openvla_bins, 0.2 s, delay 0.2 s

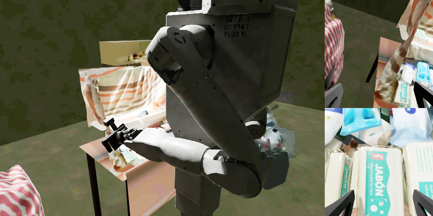R -65 254 1344, -54 44 72, 77 -9 64, 75. L -248 143 1017, -63 11 77, 62 -53 58, 89. Base. Head 0 54. Camera 644, 0 -94 -34

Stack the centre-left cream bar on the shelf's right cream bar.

121 133 134 128 128 129 215 128 128 128 128 128 128 253 128 128 128 128 128
